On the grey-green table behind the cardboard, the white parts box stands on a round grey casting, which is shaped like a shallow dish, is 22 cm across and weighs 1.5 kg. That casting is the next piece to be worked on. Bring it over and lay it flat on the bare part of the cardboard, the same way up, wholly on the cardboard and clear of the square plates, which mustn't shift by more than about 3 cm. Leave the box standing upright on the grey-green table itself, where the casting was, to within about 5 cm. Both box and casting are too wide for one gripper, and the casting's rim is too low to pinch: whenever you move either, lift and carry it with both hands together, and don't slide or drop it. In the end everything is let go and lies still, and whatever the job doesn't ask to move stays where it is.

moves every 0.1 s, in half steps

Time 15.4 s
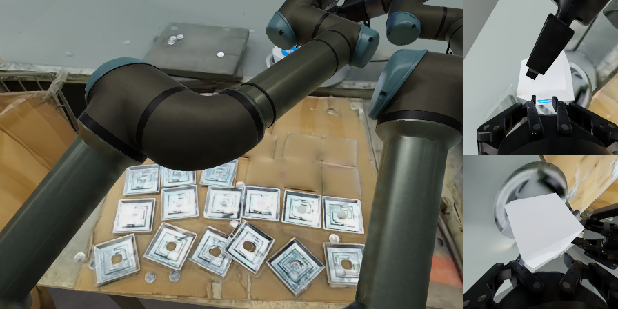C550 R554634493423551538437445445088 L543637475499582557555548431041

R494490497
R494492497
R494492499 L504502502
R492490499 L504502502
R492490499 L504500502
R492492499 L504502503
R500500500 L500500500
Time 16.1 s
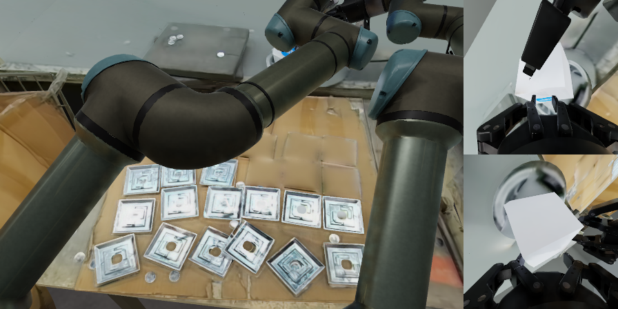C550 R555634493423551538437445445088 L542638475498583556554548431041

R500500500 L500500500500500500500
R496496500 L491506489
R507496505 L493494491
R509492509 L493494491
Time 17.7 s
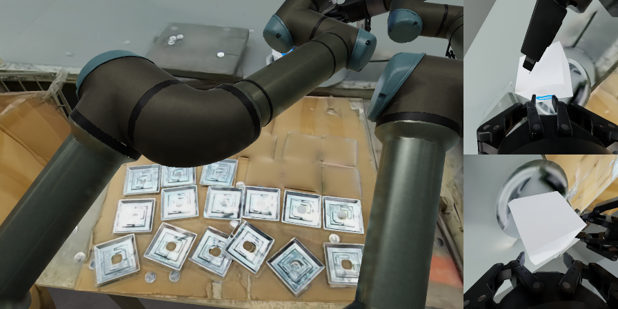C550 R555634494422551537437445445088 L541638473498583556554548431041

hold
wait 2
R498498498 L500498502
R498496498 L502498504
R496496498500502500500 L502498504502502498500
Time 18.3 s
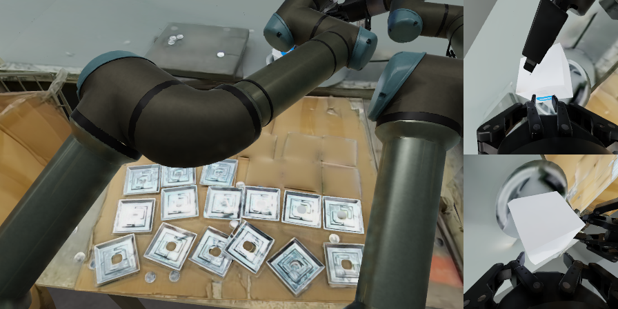C550 R555633494422551537437445445088 L541637473498583556554548431041

R496498498 L502502504
R496498498 L502500502
R496500497 L501492506
R496500498
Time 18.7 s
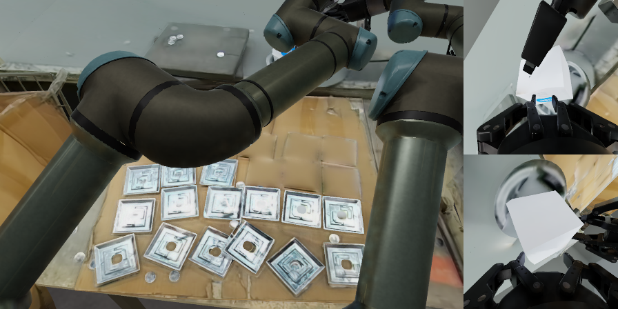C550 R555633494423551538437444446088 L542637474500582557554548431041

R494500497 L500502504
R494500499 L500502504
R494502497 L500502504
R494500497 L500504504
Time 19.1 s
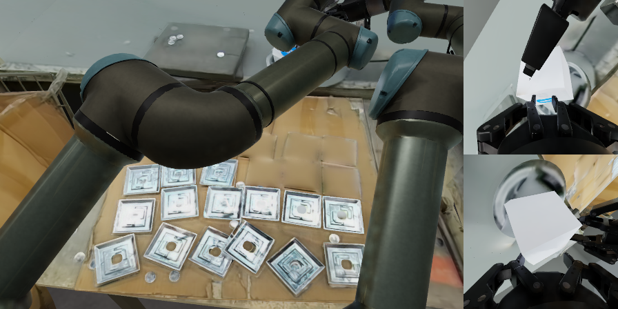C550 R555633493423551538437445446088 L542637474500582557554548431041

R493502495 L500504504
R491502495 L502504504
R494502497 L500502504
R494500499
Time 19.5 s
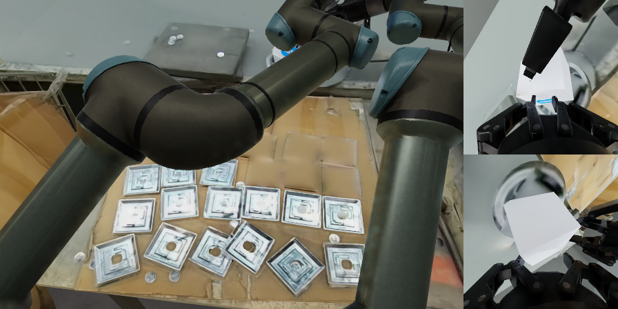C550 R554633493423551538437445446088 L543637475499582557554548431041

R494500499
R492500499
R492502499
R492502499
R492502499
R492502499
R492502499
R492502499
R492502499
R492502499
R492502499
R492502499
R492502499
R492502497
R492502497 L500502502
R492502497 L500502502
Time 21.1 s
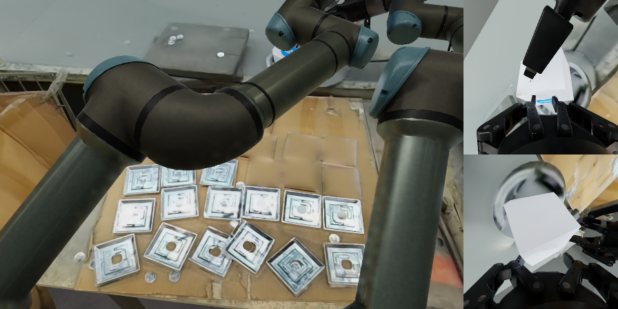C550 R554633493423551538437445446088 L543637475499582557554548431041

R492500497
R490500497 L502502502
R490498497 L500498502
R490496499 L500496504
R490490499 L500490502
R490486499 L502482502
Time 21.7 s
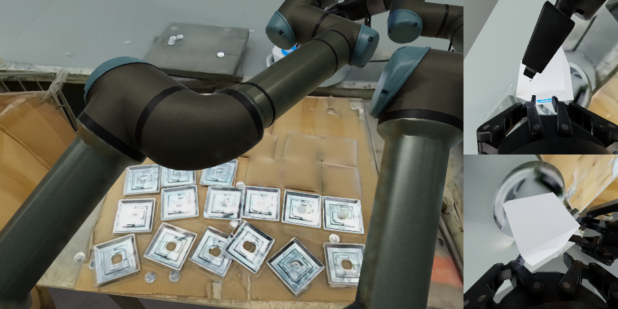C550 R555632493423551538437445446088 L543637475499583556554548431041

R490482497 L502476502
R490476497 L502466502
R490474497 L502468502
R490478497 L502472502
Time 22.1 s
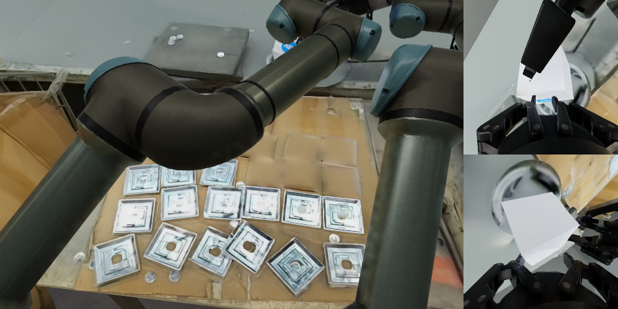C550 R555628493423551538436445446088 L543633475499583556554548431041

R490486499 L502476502
R490494499 L502484502
R490500499 L502490502
R490502497 L502490502
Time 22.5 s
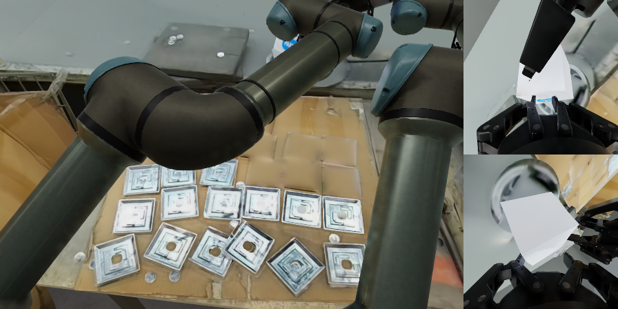C550 R555626493423551539436445446088 L543632475499583556554548431041

R490502497 L502490502
R490502497 L502490502
R490502499 L502490502
R490502499 L502490502
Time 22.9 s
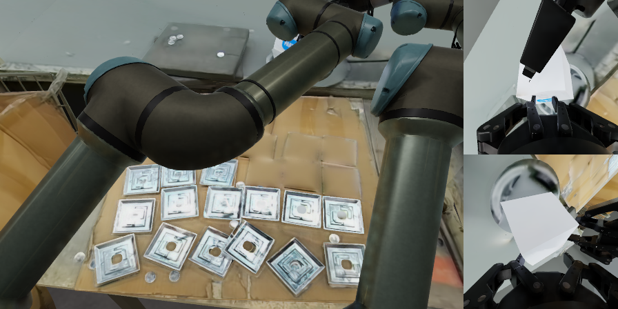C550 R555626493423551539436445446088 L543632475499583556554548431041

R490502499 L502490502
R490504499 L502490502
R490504499 L502490502
R490504499 L502490502
R490504497 L502490502
R490504497 L502490502
R487504495 L500490500
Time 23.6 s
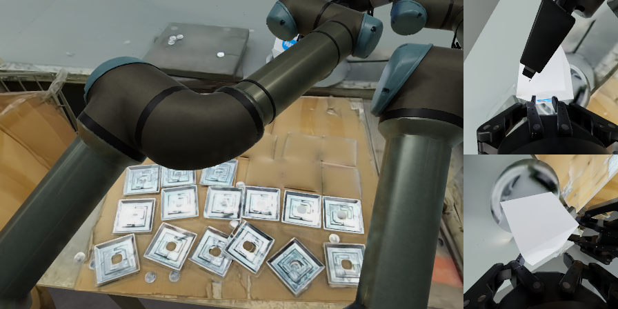C550 R555626493423551539436445446088 L543632475499583556554548431041

R487502494 L500490496
R482502488 L497490490
R480500484 L494490487
R479500478 L492490481
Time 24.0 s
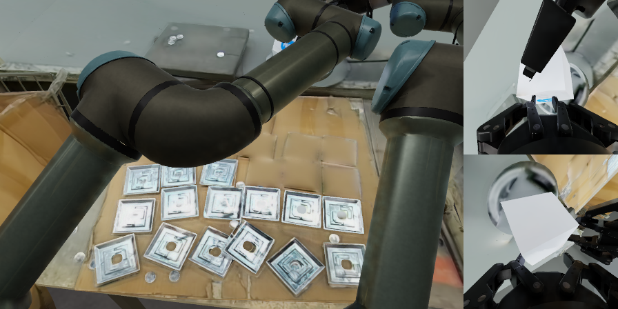C550 R553627491423551538437445446088 L541632473499583556554548431041

R477500475 L491492479
R474502471500500500500 L489492475502502498500
R474502471 L487490475
R472502469498502500500 L487490473
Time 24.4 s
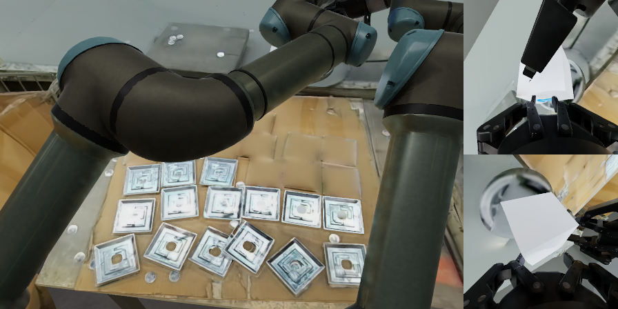C550 R551627486423551539436445446088 L539632469499583556553548430041

R474502469 L489490473
R474502469 L488490471
R472500469 L488490471502502498500
R472502469 L486490471
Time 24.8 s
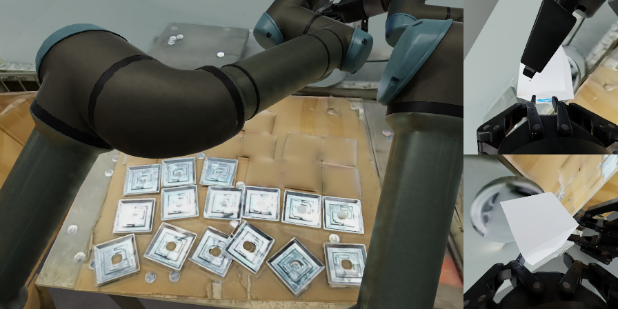C550 R548627481424551540436445447088 L536632463500583556553548430041

R474502469500500500500 L487490473
R474502471 L489490473502504498500
R476502471500502500500 L489490475
R474502469 L489492473
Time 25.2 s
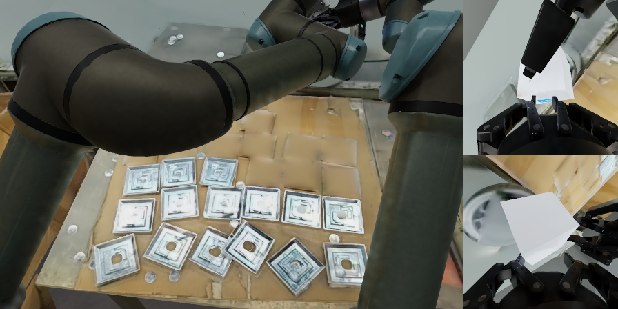C550 R545627476424551541435446447088 L533632459501583556552548429041

R476502469498502500500 L487492473
R474500469498502500500 L486492471502502498500
R474502469 L487490473502504498500
R474502469500502502500 L486492471
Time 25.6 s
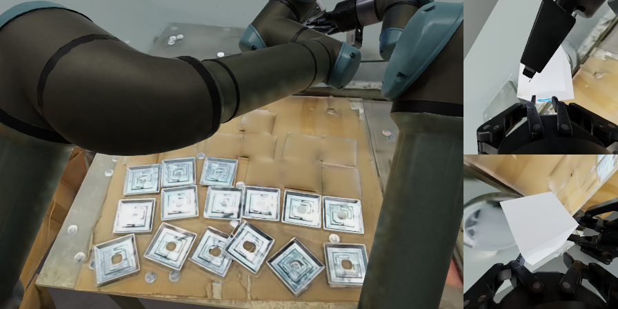C550 R542627470425551542434445449088 L530632453502583556551548428041

R476502471 L489492473
R476502469498502502500 L489492473502504500500
R476500469 L487492475
R476502469498502500500 L485492474
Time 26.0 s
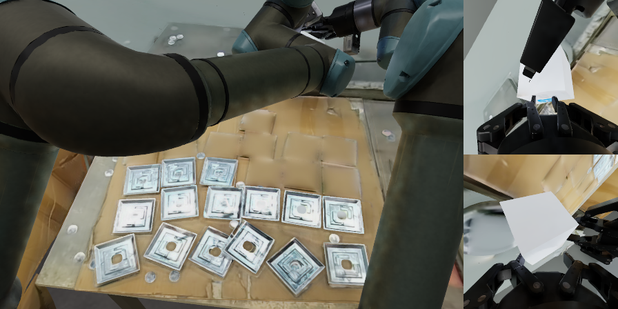C550 R540627466425551543433445450088 L527632449502583556550548428041

R474502469500502500500 L487490473502504498500
R476502469 L487490473
R476502469500502500500 L487492473
R476502469498502500500 L487492473500504498500
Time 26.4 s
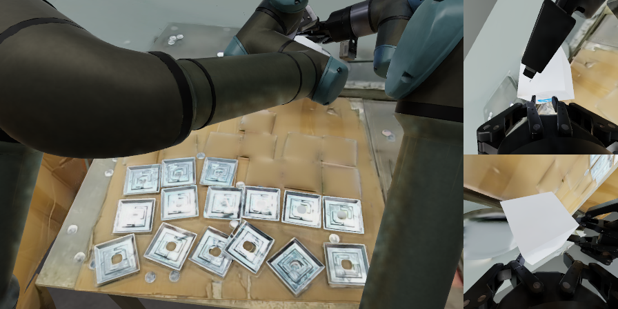C550 R537627460426551544432445451088 L524632444504583556548548427041

R476502471498504500500 L489492473
R476500471 L489492473
R476502469500502502500 L485494474502504498500
R476502467500502502500 L487494473
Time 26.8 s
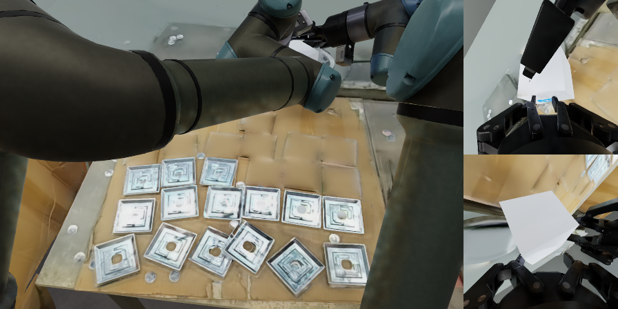C550 R534627455427551546431445453088 L521632439505583556547547425041

R476502469500504500500 L487494473502506498500
R476500469 L487492473
R476502469500502500500 L487492473
R476502471500502502500 L487492473502504500500
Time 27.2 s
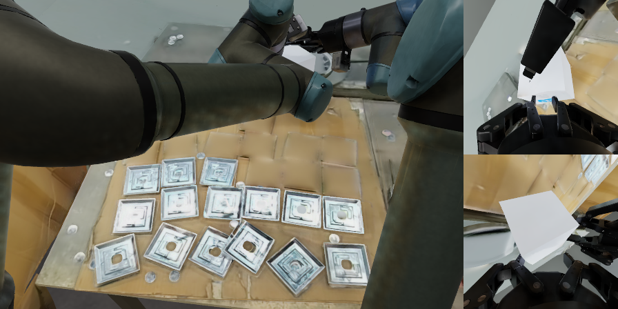C550 R531627449429551548430445454088 L518632434506583556545547425041

R476502471 L485494476
R474502471498502500500 L485494476502506500500
R474504471498504500500 L483496476
R472504471 L481496476500506498500
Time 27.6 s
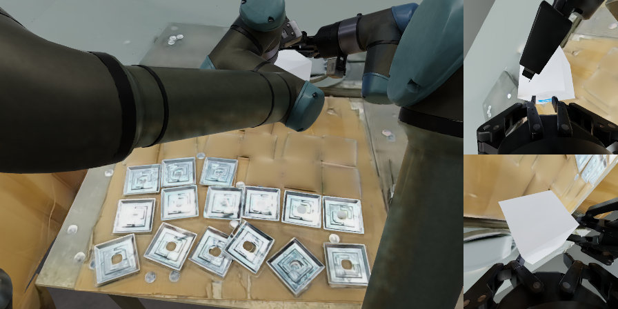C550 R528628445430551550429445456088 L514633429507583556543548424041

R472504471500504500500 L479496476
R471504473 L479496478502504498500
R471504475500502500500 L477496481502504498500
R469506476498502502500 L478496483
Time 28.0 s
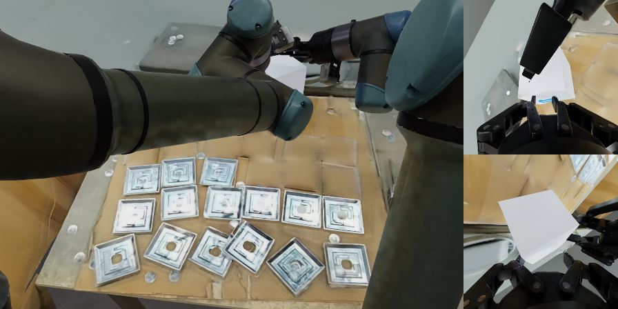C550 R524628440431551551428445457088 L510633425509583556541548422041

R469504476 L476498483500504498500
R467506478498504500500 L476498483
R465506480 L474498483502504498500
R465506480500504500500 L474498485502504498500
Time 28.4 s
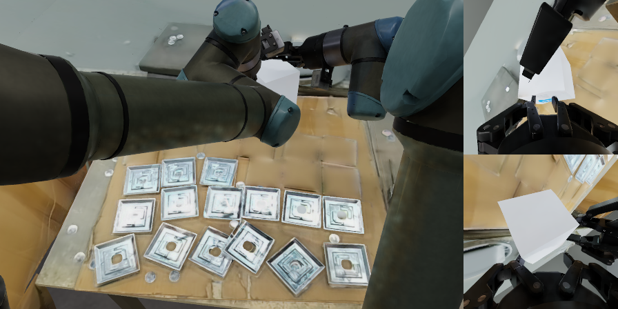C550 R520629437432551553427445460088 L505634422510583555540547422041

R466506482 L472500487502506498500
R466506484 L473500489
R464508484500502500500 L471500489502504500500
R464510486 L471500491
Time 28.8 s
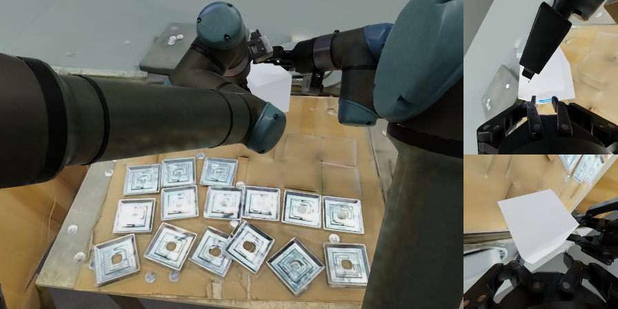C550 R515630434433551554426445461088 L500635420512582555538548421041

R464510486498504500500 L471502493500504500500
R465510490 L471502495
R464514488498502502500 L471502493500504498500
R463514490500502502500 L471502495502504498500
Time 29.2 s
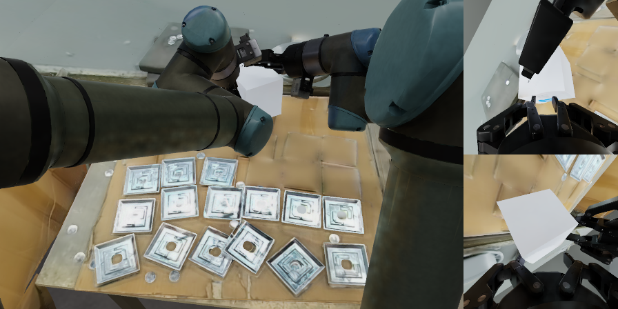C550 R509631433434551556425445462088 L494636419513583555536548420041

R463514492 L471502495
R463514494498502500500 L470502500502504498500
R463514494 L470502500
R463514494498502500500 L470504500500504500500
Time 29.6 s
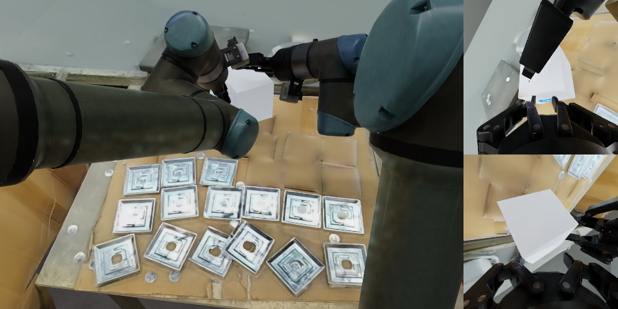C550 R504632432435551557425445464088 L488638418514582555535548419041

R463514496 L470504500
R463514496500502500500 L470502500500504500500
R461514497 L470502500
R463514496500502500500 L470502500502504498500
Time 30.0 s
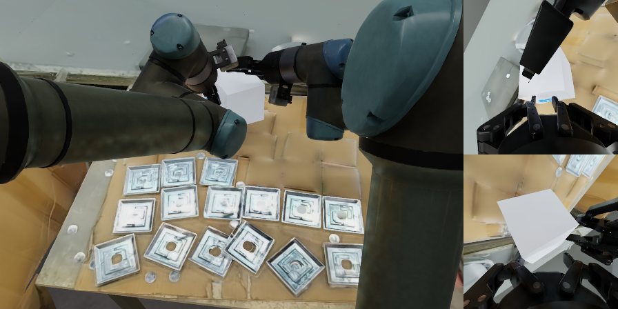C550 R498634432436551558424445465088 L483639418514583554533547419041

R463514496 L472504499
R465514496 L472504499
R463514496498502500500 L472504499
R463512496 L470502502500504498500
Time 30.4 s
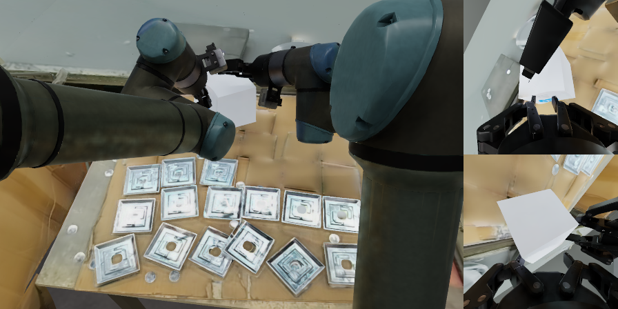C550 R494635432437551559424445466088 L478640418515583554533548418041

R461512497 L470502500
R463514496 L470502500
R463514496500500500500 L472504499
R465514496 L472504499
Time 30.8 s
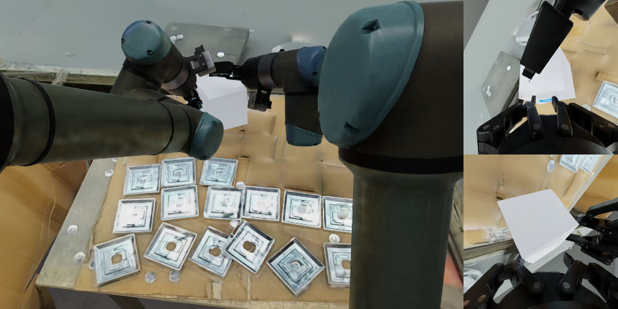C550 R487637432438551559423445467088 L471642418516583554532547418041

R463514496 L472506499
R463518496 L472508499502502500500
R465520496498502500500 L472510499
R469522496 L476514499
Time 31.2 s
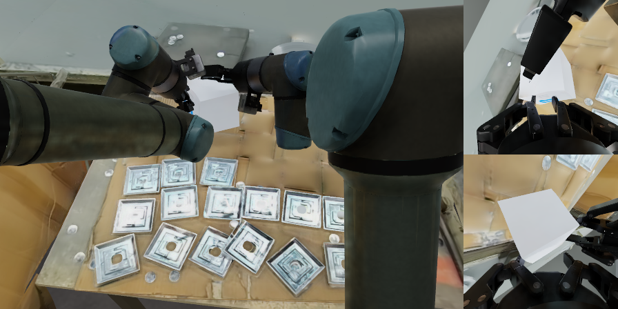C550 R482639431438551560423445467088 L466644418516582554531548418041

R471522495 L478516499
R475524497 L484518500
R477526497 L486518500
R484526498 L492520499
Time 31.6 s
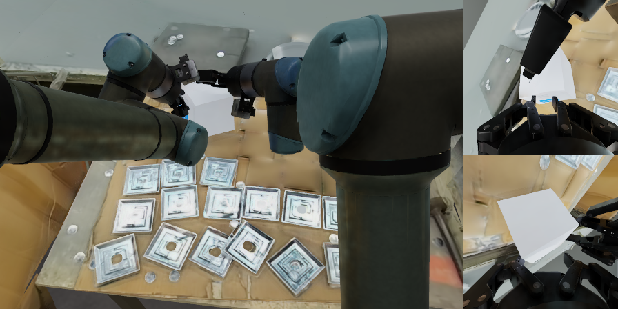C550 R479642431439551560423445468088 L463647418516582554531548418041

R485526496 L494520499
R490524497 L498518500
R492522497 L500514500
R494516497 L502512500
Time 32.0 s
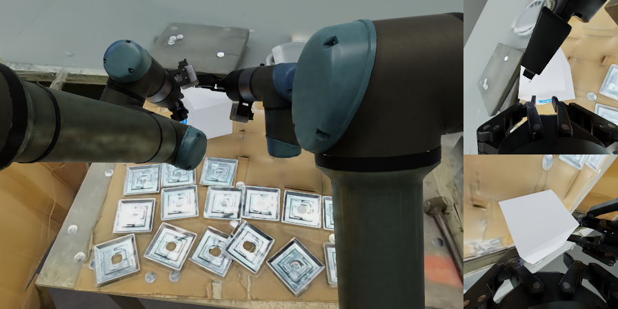C550 R478646431439551560423445468088 L462650418517582554531548418041

R493514495 L502510498
R493512495 L502508498
R493512495 L502508498
R496512497 L498508496
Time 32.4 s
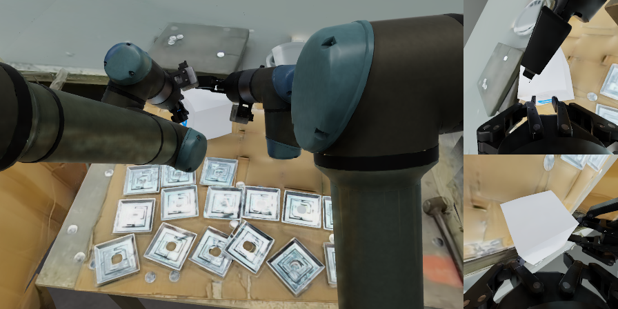C550 R478646432439551560423445468088 L462651418517582555531548418041

R500510498 L495506495
R506504503 L487500492
R515498508 L482492488
R517486510 L478480489
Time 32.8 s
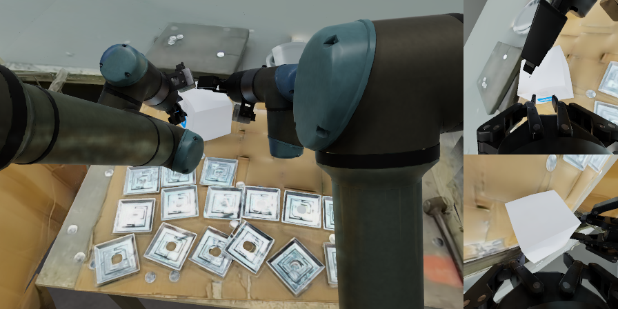C550 R480647432438552559423445468088 L460651417517582554531548418041

R517476510 L480476488
R513470506 L485470492
R511470507 L487470494
R506468503 L492466497
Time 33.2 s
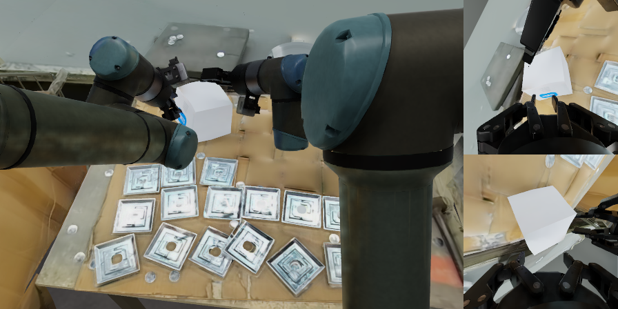C550 R482641433438552559423445468088 L458646416517582554531548418041

R504468503 L494466499
R502466502 L496464498
R502468502 L496466498
R502468502 L496464498
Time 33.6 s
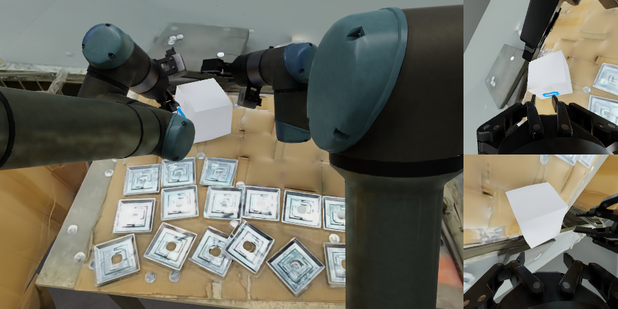C550 R483636434438552559423445468088 L457640415517582554531548418041

R502468502 L496464498
R500474502 L498472498
R500486502 L498486500
L498496500
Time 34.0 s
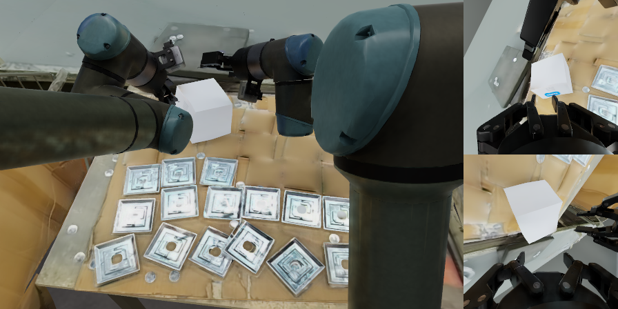C550 R483632434438552559423445468088 L457636415517582554531548418041

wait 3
R502502504
R510506519
R521512540496500498500
R534520562492502497500
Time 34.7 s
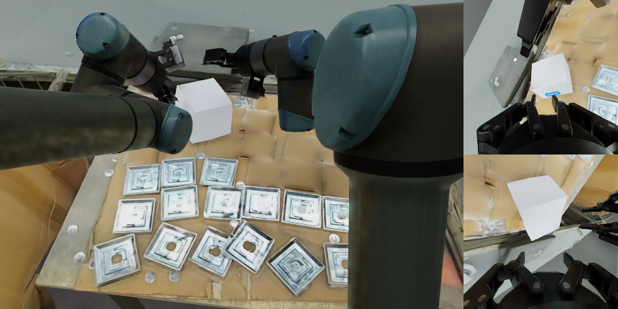C550 R485632438439552559423445468088 L457636415517582554531548418041

R544524579487502495500
R557528592487502495500
R569530600485502496500
R581532607483502496500
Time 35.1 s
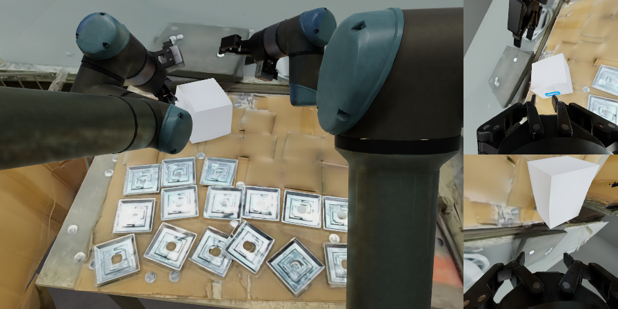C550 R496636455441559555421445474088 L457636415517582554531548418041

R592532610481504496500
R604532608479504496500
R611530601479504496500
R618528594480502498500
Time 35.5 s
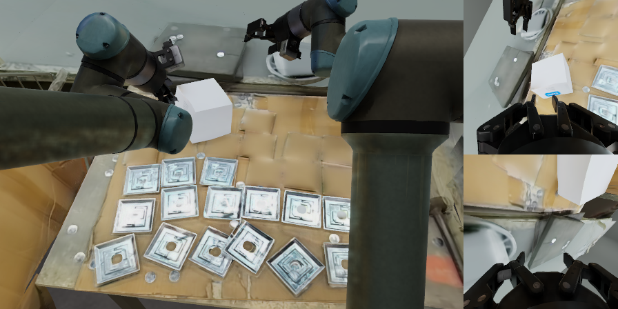C550 R515640475444567549419444483088 L457636415517582554531548418041

R621528584480502498500
R624526574478502501500
R624524561478502503500
R623520550480504504500
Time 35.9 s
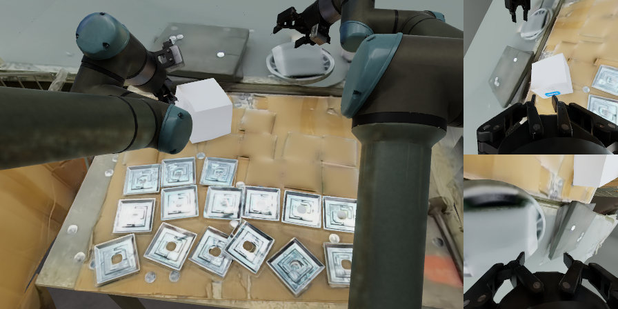C550 R535643487444572541419442490088 L457636415517582554531548418041

R617518538482504504500
R608516527484502504500
R599514516484502504500
R588514509486502504500
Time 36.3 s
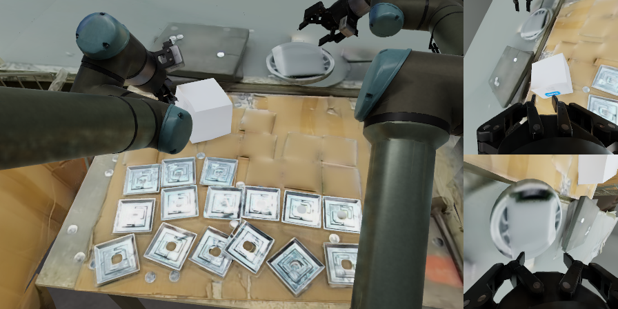C550 R555645493443574535420440498088 L457636415517582554531548418041

R575512503488502503500
R561510501491502505500
R544508499492502503500
R526508499
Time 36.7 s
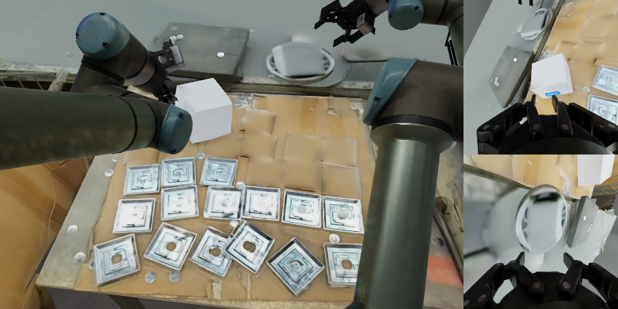C550 R567646493441575531422438503088 L457636415517582554531548418041

R512508499
R504510500
R500508500
R500508500
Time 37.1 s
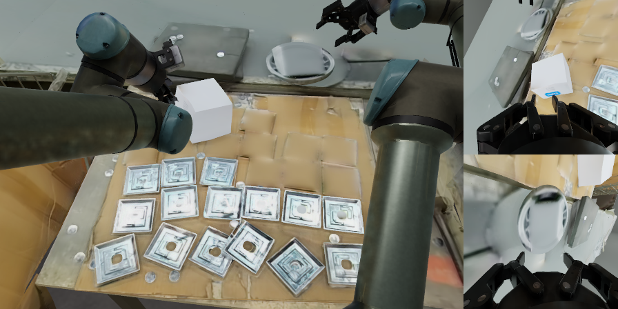C550 R569646493442575531422438503088 L457636415517582554531548418041

R500508498
R500508498
R500506500
hold
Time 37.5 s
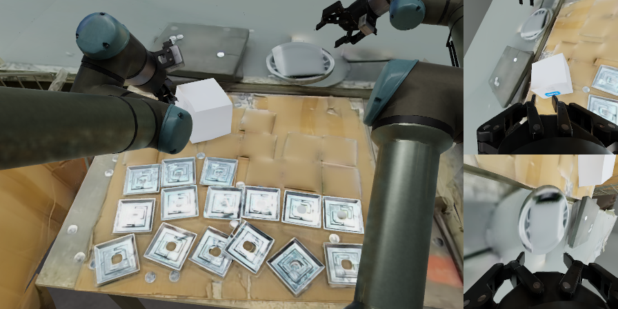C550 R569647493442575531422438503088 L457636415517582554531548418041

hold
hold
hold
L504500503
L514500514498502498500
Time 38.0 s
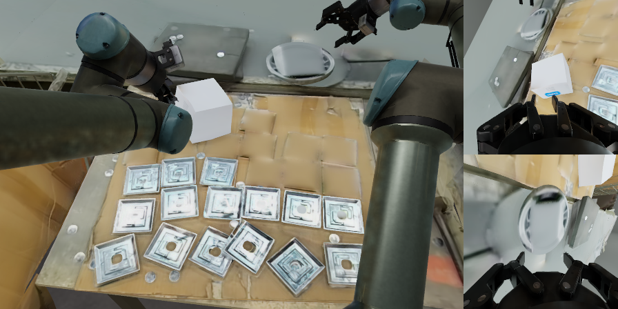C550 R569647493442575530422438503088 L457636416517582554531548418041

L528500533496502498500
L544502551494504497500
L556502566491504495500
L570504576489506493500
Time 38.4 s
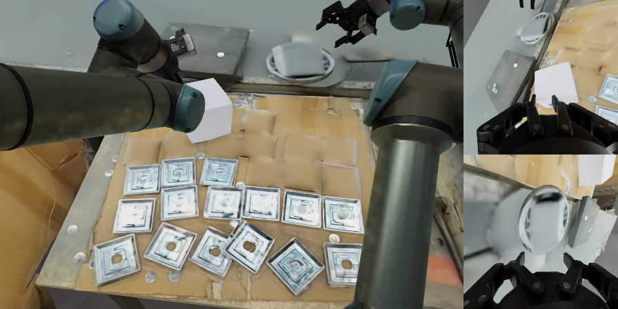C550 R569647493442575530422438503088 L465636425520584550530543415041

L577506585487506494500
L584510593485506494500
L590514596485504494500
L594518595483506492500
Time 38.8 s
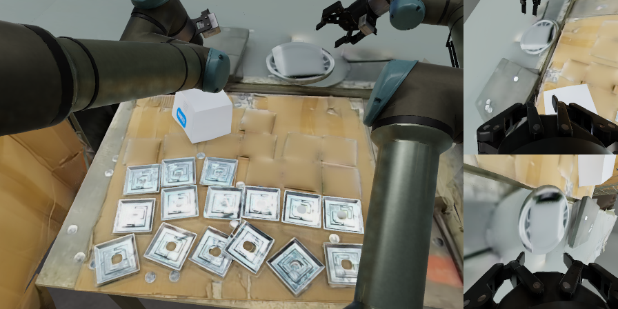C550 R569647493442575530422438503088 L480637442525587542529534411041

L596522591483506492500
L593524587483506490500
L589530584483504492500
L588532576483506490500
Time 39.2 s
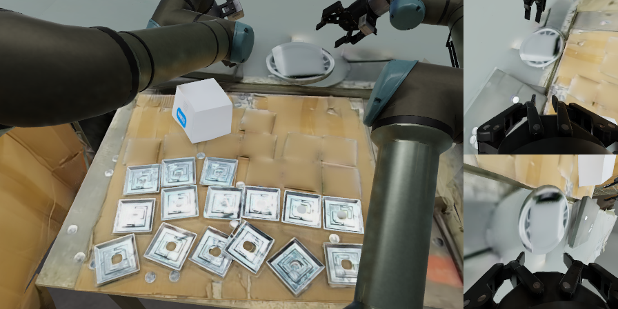C550 R569647493442575530422438503088 L497641458532590531527523407041

L583534567483506492500
L577536555483506490500
L568538546483504492500
L563538537483504492500
